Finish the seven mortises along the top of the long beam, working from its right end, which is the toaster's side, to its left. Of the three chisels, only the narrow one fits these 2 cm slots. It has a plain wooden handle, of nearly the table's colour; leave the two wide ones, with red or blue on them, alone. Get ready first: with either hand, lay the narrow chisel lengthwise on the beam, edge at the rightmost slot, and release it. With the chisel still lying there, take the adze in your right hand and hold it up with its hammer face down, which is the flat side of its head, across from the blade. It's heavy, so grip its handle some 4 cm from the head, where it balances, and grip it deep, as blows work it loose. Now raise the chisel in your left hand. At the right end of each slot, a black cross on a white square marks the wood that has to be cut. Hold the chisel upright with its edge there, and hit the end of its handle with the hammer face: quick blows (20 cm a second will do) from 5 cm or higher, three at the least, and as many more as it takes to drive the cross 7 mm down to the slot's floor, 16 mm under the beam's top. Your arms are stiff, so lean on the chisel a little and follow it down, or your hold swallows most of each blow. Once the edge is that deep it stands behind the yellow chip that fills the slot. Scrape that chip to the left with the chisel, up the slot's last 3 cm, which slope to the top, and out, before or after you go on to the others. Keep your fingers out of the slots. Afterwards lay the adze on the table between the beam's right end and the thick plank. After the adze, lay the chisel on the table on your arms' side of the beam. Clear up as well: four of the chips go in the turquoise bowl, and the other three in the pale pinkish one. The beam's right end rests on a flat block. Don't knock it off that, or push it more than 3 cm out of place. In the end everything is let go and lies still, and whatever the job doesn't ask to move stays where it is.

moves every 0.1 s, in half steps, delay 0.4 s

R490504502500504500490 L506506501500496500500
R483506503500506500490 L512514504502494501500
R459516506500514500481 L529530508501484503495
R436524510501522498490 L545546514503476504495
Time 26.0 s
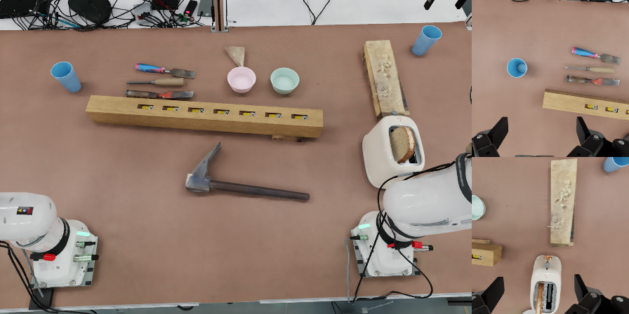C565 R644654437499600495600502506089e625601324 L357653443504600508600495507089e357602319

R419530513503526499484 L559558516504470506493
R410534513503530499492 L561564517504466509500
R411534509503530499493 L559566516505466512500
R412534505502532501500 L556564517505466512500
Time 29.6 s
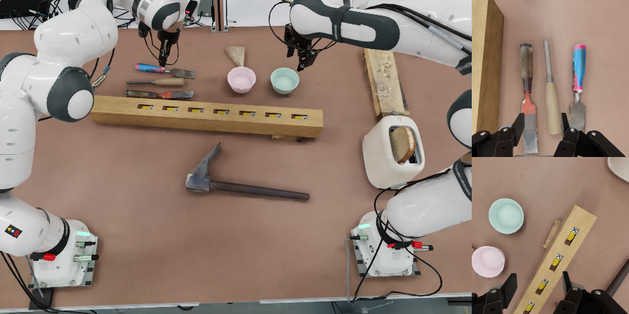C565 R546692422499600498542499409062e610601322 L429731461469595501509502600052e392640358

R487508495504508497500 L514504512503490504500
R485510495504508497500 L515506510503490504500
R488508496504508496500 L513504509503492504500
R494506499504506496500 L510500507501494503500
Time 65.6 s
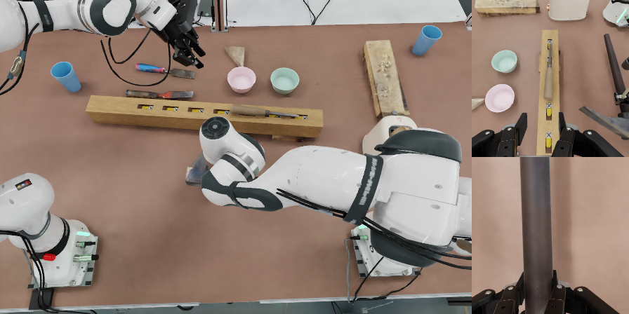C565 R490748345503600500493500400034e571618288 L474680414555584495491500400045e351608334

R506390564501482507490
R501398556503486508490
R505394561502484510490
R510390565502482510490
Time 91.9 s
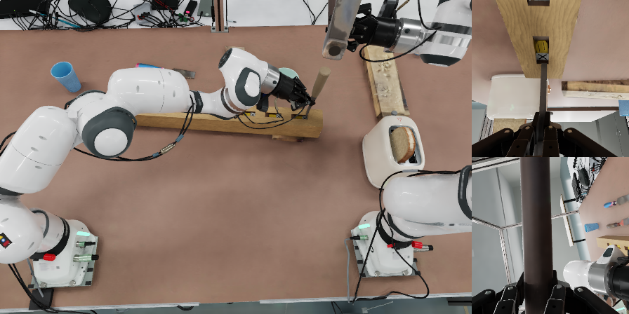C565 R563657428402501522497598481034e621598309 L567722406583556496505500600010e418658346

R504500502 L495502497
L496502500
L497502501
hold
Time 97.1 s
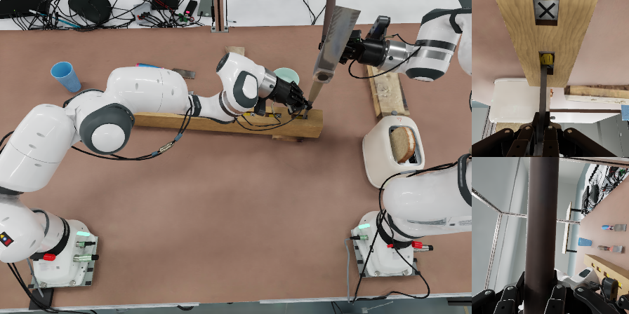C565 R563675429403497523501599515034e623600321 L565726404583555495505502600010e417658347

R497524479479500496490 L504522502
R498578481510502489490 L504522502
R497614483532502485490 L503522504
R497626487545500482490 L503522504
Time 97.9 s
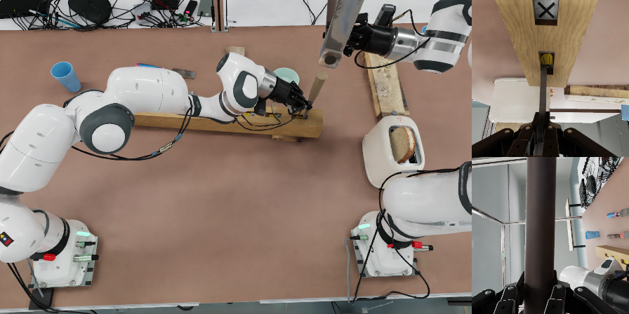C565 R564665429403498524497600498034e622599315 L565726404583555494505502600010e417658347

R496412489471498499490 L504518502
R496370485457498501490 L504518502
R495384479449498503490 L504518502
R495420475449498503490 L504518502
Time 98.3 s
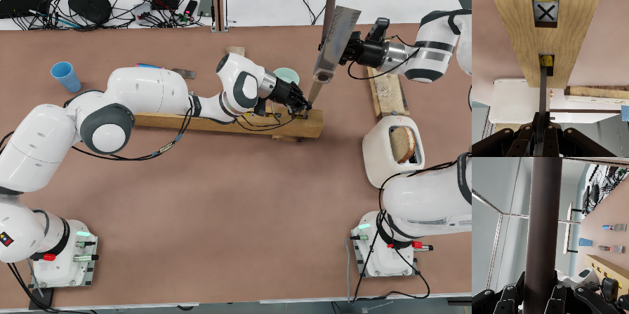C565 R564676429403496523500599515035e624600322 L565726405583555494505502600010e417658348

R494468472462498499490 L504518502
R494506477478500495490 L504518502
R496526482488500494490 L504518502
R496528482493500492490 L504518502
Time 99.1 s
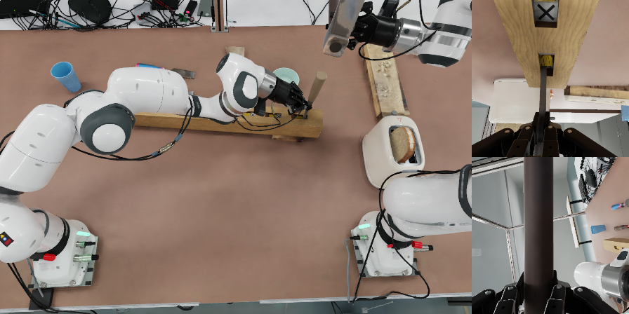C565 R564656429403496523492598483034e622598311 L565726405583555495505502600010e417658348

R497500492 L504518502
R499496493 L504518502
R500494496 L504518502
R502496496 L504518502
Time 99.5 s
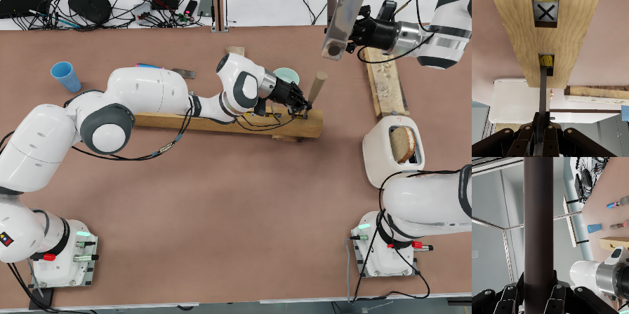C565 R563659429403499523494598481034e622598311 L565726405583555495505502600010e417658348

L504518502
L504518502
L504518502
L504518502
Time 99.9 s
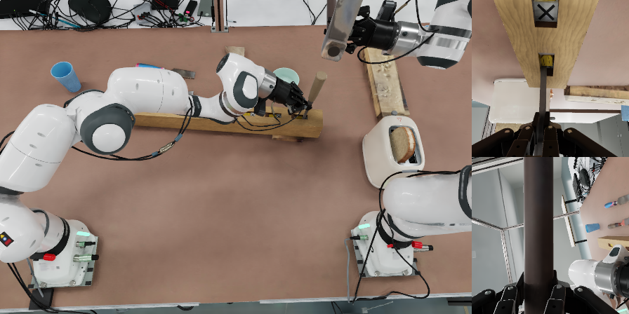C565 R563658428403500523495598481034e621598310 L565726405583555495505502600010e417658348

L504518502
L504518502
L504518502
R496500503 L498510504503500504490
R494500504 L495502506504502504490
R484500505 L485498508504502506490
R474500507 L473494509505502507490
R465498507 L461492510505502507490
R459496511 L447490511505502507490
R455492513 L438484511504502506490
R455488518 L435476510
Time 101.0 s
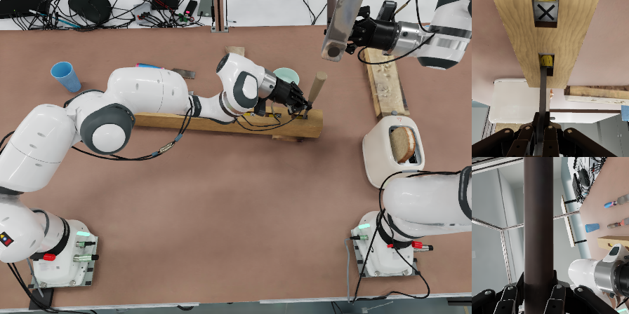C565 R563659427403500523496598481034e621598309 L565726405583555495505502600010e417658348

R458484521502504505490 L436472506
R459482524502504505490 L441466501
R459482524502504505490 L440470499
R458482526502504505490 L437474500
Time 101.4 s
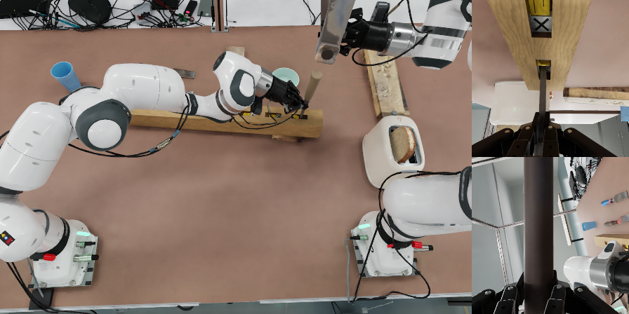C565 R558660426402503521498598480034e621598309 L561727406583556494506501600010e414655349

R458482526502504505490 L442478500
R457482528501504507490 L448484501
R457484528501504507490 L459470502
R457484528501504507490 L470454501
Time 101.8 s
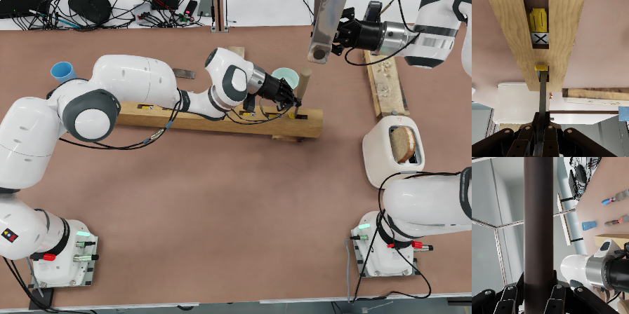C565 R553660427402503521499598480034e620598309 L555725407583556494506501600010e410650351

R456486529501504507490 L467442503505498507490
R455488531501504507490 L461434507506498510490
R460488531501504507490 L451450509505496512491
R464490531501504507490 L446470509504496513491
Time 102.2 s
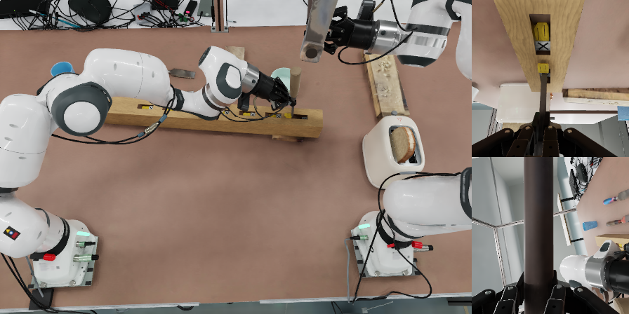C565 R548659427402503521499598481034e619598309 L550724407582556494507501600010e406646352

R469490531501504507490 L445486506504496515491
R475492532501504507490 L454490506503496513491
R479492532501504507490 L467492503501496512491
R482492531501504507490 L477490502500496509491
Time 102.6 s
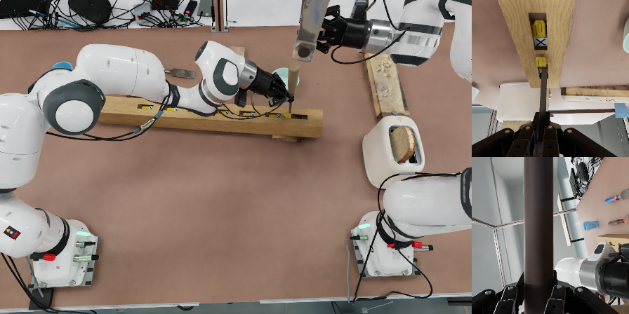C565 R543659427402503521499598481034e618598309 L547719408581558496506499600010e404642351

R485492530501504507490 L483492503499498506491
R483490529501504507490 L486492502499498506491
R483490529501504507490 L489492504499498506491
R483490529502504505490 L490492506499498506491
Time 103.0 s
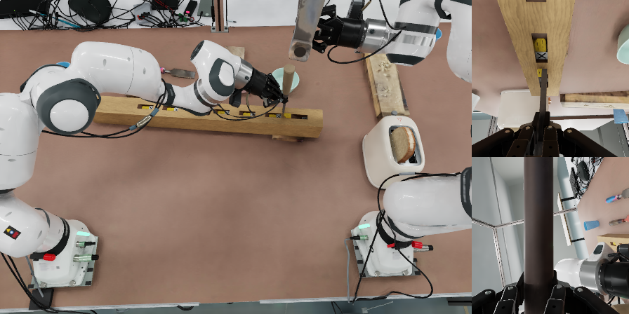C565 R541659427402503521499598481034e618598309 L543722408579561496506498600010e403639350

R484490528502504505490 L492490507
R486492529501504507490 L492490507
R486492527501504507490 L492490507
R486492527501504507490 L492490507
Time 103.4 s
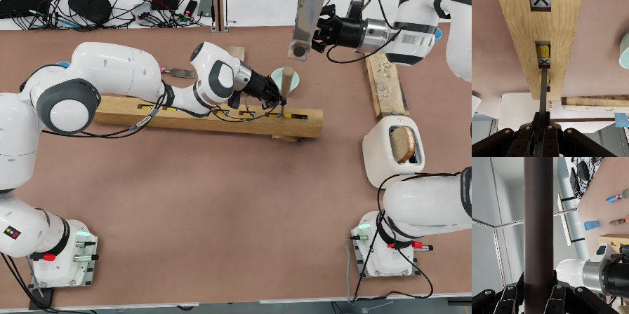C565 R540659428402503521499598481034e618598310 L542723407578562496506499600010e403639350

R488494523502504505490 L492490507
R491498518 L494486504
R495500509 L497482501
L502484496
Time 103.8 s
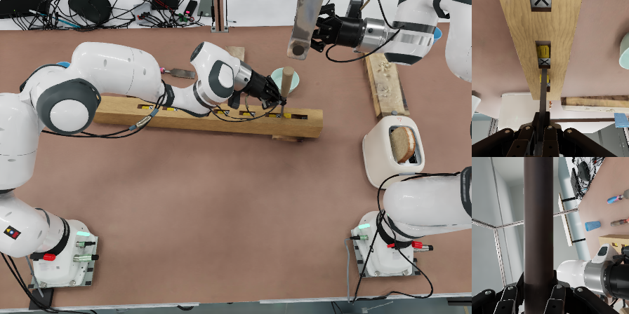C565 R540658429402502522498598480034e618598310 L542724407578563496506499600010e403639350

L502490496
R502498496
R503498495 L498504499
R503498495 L496506498
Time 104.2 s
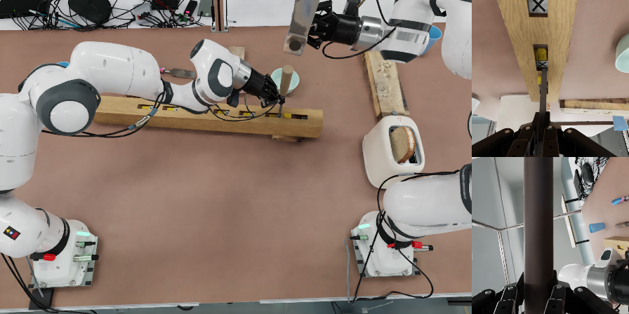C565 R538658432403500523495598480034e618599313 L541723408577564496505499600010e403638349

R503498495 L498504499
R503498495
R503498495
R503498495
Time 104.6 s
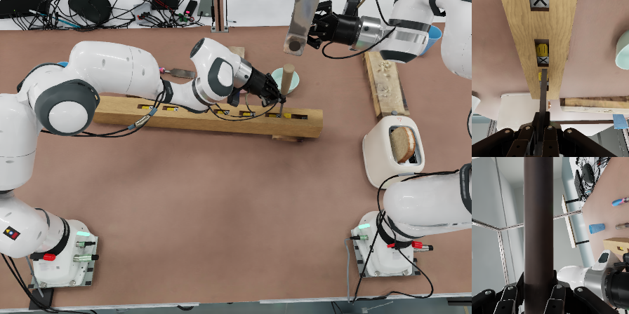C565 R538658432403500523495598481034e618599313 L541722408577564496505499600010e403637349

R503498495
R503498495 L500506500
R503498495 L500514500499498502491
R503498495 L499520497
R502500496 L499526497498498504491
R502502496 L501528498497498505491
L504528500
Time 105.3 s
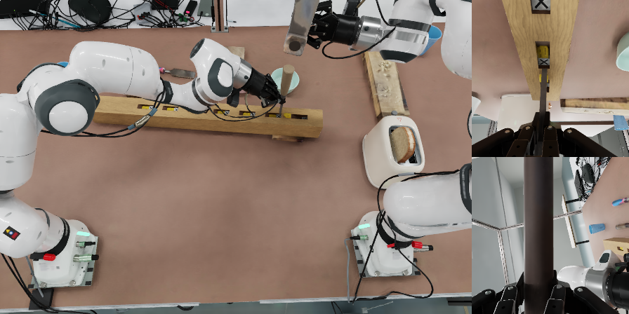C565 R538658432403500523495598481034e618599313 L541722408576564496506500600010e403637349

L506524501
L507524499499500502491
L507528499
L505534498496500503491
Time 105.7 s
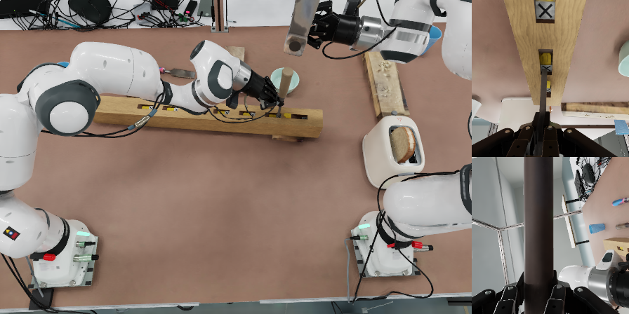C565 R538657431403500523496598482034e618599312 L540725407575566496505501600010e403637349

L505534498
L505534498
L505534498
L505534498
L506534496
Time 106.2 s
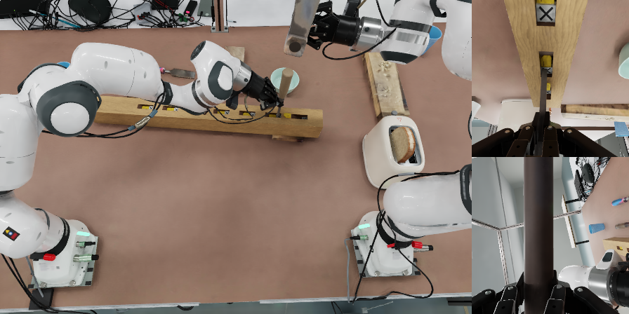C565 R538658431403500523496598481034e618599312 L540726407575567496505501600010e403637348

L506534496
L506534496
L506534496
R499500497 L506534496
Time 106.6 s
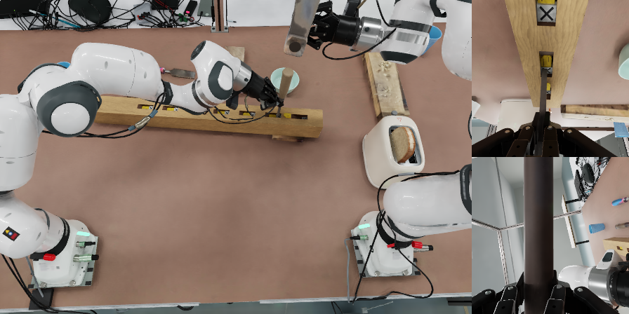C565 R538658431403500523496598481034e618599312 L540726407574567496504501600010e403637348

R497502492 L506534496
R497530492515500496490 L506534496
R497560492533500492490 L506534496
R497588492546500489490 L506534496
R496606496551498488490 L506534496
R493614501551498488490 L506534496
R491614504553496489490 L506534496
R491534504521496499490 L505534498
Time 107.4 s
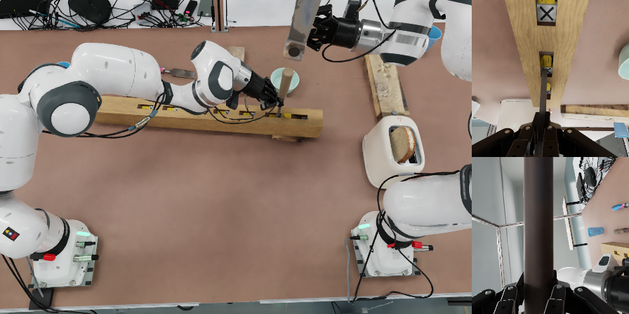C565 R539661430403500524498600491034e618599313 L540726407574567496504501600010e403637348

R490456502487494507490 L506532496
R492410498468494506490 L506530496
R494374495455494509490 L506530496
R494398490448494510490 L506530496
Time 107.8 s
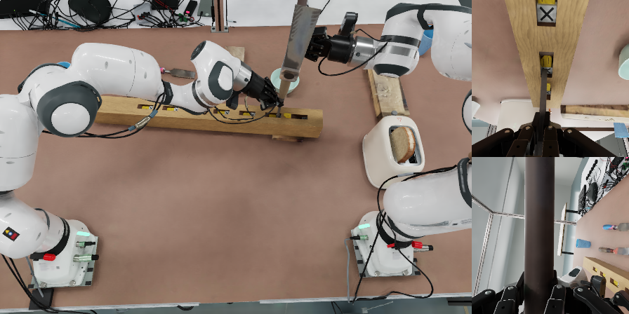C565 R539674430403501525505599516034e618600319 L540726407574567496504501600010e403637348

R495440484446494509490 L506530496
R494516481479494498490 L506530496
R494578486510494489490 L506530496
R493618487532494485490 L506530496
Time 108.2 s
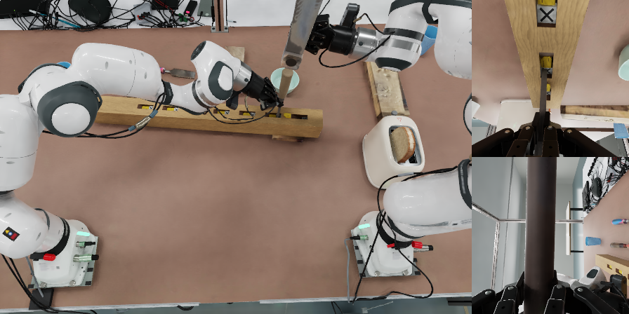C565 R539663432403498525498600501034e618599317 L540726407574567496504502600010e404638348

R491632491545494482490 L506530496
R489630495548494484490 L506530496
R488622496552492486490 L506530496
R488536496521492495490 L506530496
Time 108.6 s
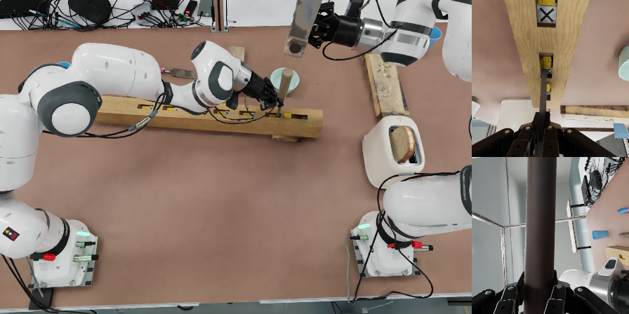C565 R539659431403498526496600493034e618599313 L540726407574567496504502600010e404638348

R488454494488492505490 L506530496
R492416494469494504490 L508526497
R491384491455494509490 L508526497
R491412487449494508490 L508526497
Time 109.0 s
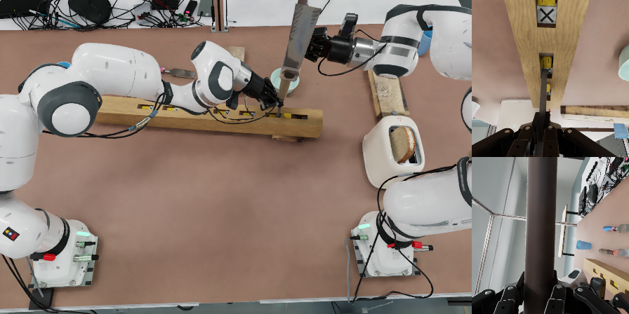C565 R539675431403500526504599516034e618600320 L539726407574567496504502600010e404638348

R491456482446492509490 L508526497
R490528479478492500490 L508526497
R490584484507492490490 L508526497
R489620486530494484490 L508526497
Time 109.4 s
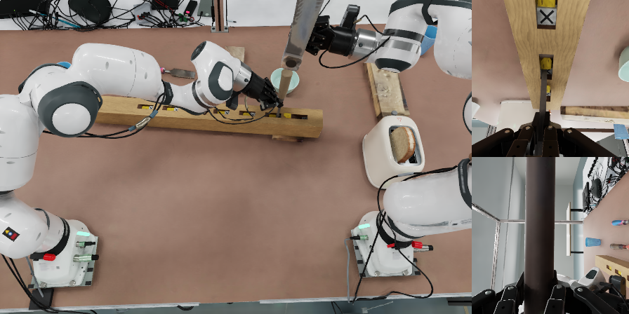C565 R539664432403497526498600502034e618599318 L539727407574567496504502600010e404638348

R489634490545494482490 L508526497
R488632494549492482490 L508526497
R487622495552492486490 L508526497
R487538495521492495490 L508526497
